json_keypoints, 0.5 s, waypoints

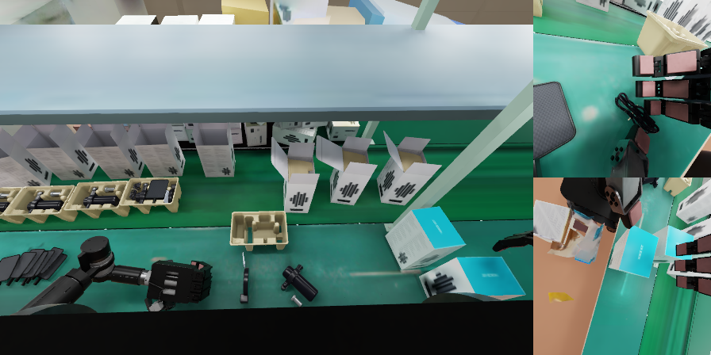R 235 -690 323, 26 85 -46, 77 -47 -44, 100, tips -34 87 164, 25 194 214, 20 220 190, 21 239 159. L 322 239 25, -54 -37 -76, -59 81 2, 9, tips -19 -99 157, -24 -131 148, -35 -134 111, -36 -139 75. Base. Camera 114 -1 938, 61 -2 -79, -3 -100 1
{"right": {"points": [203.8, -791.6, 377.8, 188.7, -661.4, 349.0, 280.9, -717.7, 296.5], "thumb": [-34.4, 87.2, 163.8], "index": [25.1, 194.1, 214.3], "middle": [20.1, 220.0, 189.9], "ring": [21.0, 238.8, 159.0]}, "left": {"points": [386.7, 284.0, 116.2, 314.0, 251.1, 25.4, 330.9, 227.7, 24.9], "thumb": [-19.2, -99.0, 156.6], "index": [-24.0, -130.7, 147.6], "middle": [-34.7, -133.8, 110.6], "ring": [-35.6, -138.9, 75.4]}, "base": [0.0, 0.0, 0.000]}

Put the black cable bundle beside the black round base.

{"right": {"points": [203.9, -791.5, 377.8, 188.9, -661.4, 349.0, 280.8, -717.5, 296.7], "thumb": [-35.1, 86.8, 164.2], "index": [24.8, 193.9, 214.2], "middle": [20.0, 219.9, 189.9], "ring": [20.7, 238.6, 158.8]}, "left": {"points": [387.3, 283.4, 152.5, 314.6, 250.0, 62.1, 330.6, 227.8, 61.5], "index": [-24.0, -130.8, 147.7], "middle": [-34.7, -134.0, 110.7]}, "base": [0.2, 0.3, 0.000]}
